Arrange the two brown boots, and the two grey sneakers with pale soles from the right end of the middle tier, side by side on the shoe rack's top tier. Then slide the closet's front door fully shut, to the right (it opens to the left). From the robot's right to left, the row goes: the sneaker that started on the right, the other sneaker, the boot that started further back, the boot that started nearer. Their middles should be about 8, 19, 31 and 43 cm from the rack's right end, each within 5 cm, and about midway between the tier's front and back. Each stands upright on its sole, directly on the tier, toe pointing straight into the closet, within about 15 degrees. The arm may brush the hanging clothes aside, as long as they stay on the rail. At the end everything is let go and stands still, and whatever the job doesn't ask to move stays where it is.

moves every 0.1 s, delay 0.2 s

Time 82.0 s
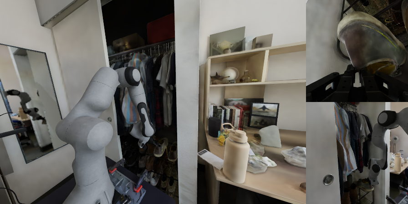C510 R509638444564570531456501590007e458487390

R514549541505502499493
R513547538507503498493
R512544531506503498493
R510542526505503499493
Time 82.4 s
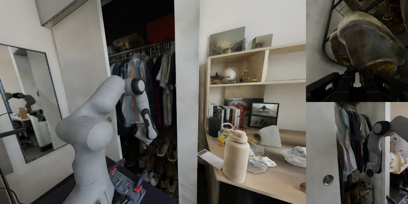C510 R513650456565568533455500589007e461501398

R507535518503503500493
R504528511502503501493
R503518507502503501493
R501510504502503501493
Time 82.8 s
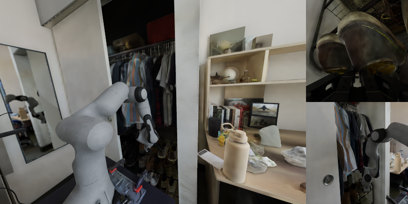C510 R515660462566567534455499589007e463512402

R501505503502503501493
R500503502502503501493
R499503501502503501493
R499502501502503501493
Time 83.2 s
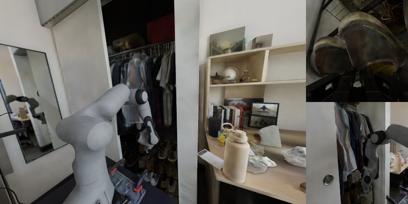C510 R516662463566567534455499589007e464515403

R499502501501503501493
R500502500501503501493
hold
hold
